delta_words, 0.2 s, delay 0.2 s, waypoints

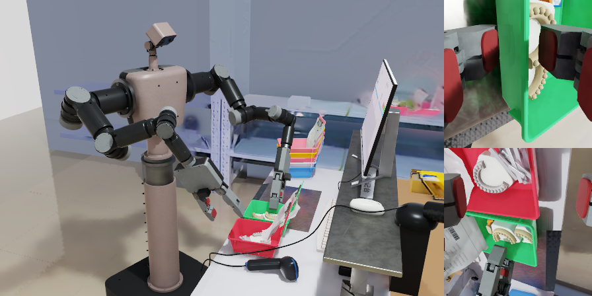R 20 762 1370, 49 85 20, -81 36 46, 106. L 222 853 1576, -21 77 -60, -29 -64 -71, 40. Base. Head 16 48. Camera 900, 0 34 94, 100 0 0

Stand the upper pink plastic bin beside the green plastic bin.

R right 0 tipaway 0 L up 2 near 1 ccw 1 close 3 E500500
